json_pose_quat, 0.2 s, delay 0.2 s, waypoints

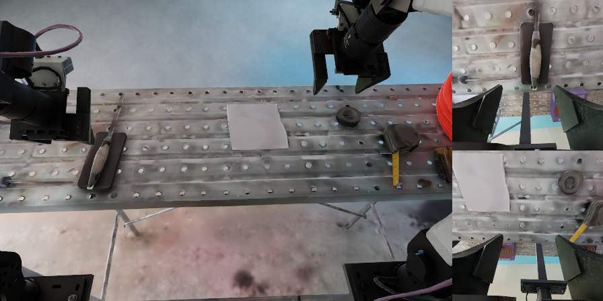R 366 -257 192, 39 2 -92, 1 -100 -1, 87. L 290 303 135, 50 -4 -87, -7 -100 1, 87. Camera -82 2 598, 58 -4 -81, -4 -100 1
{"right": {"position": [0.366, -0.257, 0.192], "rotation": [0.007, -0.980, -0.005, -0.201], "gripper": 0.087}, "left": {"position": [0.290, 0.303, 0.135], "rotation": [0.013, 0.965, -0.033, 0.258], "gripper": 0.087}}

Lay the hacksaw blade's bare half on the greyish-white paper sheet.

{"right": {"position": [0.398, -0.221, 0.134], "rotation": [0.003, -0.981, 0.001, -0.194]}, "left": {"position": [0.309, 0.284, 0.088], "rotation": [0.009, 0.954, -0.035, 0.297]}}
